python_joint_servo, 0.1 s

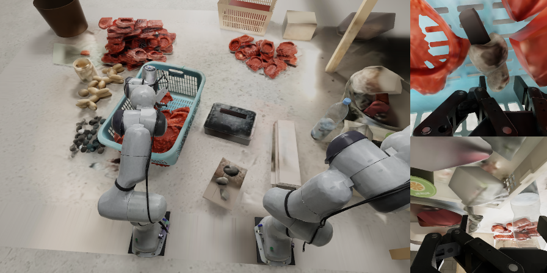R joints -36 3 -28 -123 58 129 -106, 375 -787 280, 69 3 -72, -5 100 -1, 88. L joints -1 58 15 -70 2 126 -67, 739 468 20, -3 24 -97, -95 31 11, 42. Camera -199 13 1167, 53 4 -85, 6 -100 -1
right.servo_j([-0.622, 0.054, -0.496, -2.154, 1.011, 2.247, -1.845])
right.gripper.move(0.088)
left.servo_j([-0.024, 1.009, 0.263, -1.214, 0.034, 2.195, -1.167])
left.gripper.move(0.042)

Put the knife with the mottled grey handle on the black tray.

left.servo_j([-0.027, 1.017, 0.267, -1.218, 0.031, 2.221, -1.185])
